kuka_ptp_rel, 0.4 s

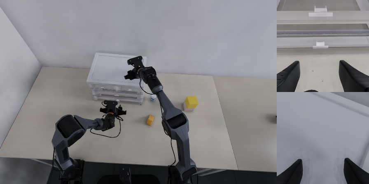R joints 21 121 -122 1 50 0, 513 -13 261, 62 34 -71, 48 -88 0, 56. L joints -47 110 -43 -63 -36 32, 375 101 67, 80 -4 -59, -6 -100 0, 53. Camera -105 -49 1016, 53 0 -84, 5 -100 3

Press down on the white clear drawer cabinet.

R: PTP_REL {A1 0.17, A2 -0.54, A3 4.91, A4 -0.29, A5 -4.33, A6 0.30}
R: GRIP(56.1)
L: PTP_REL {A1 0.01, A2 0.00, A3 -0.08, A4 -0.21, A5 0.02, A6 0.10}
L: GRIP(51.5)
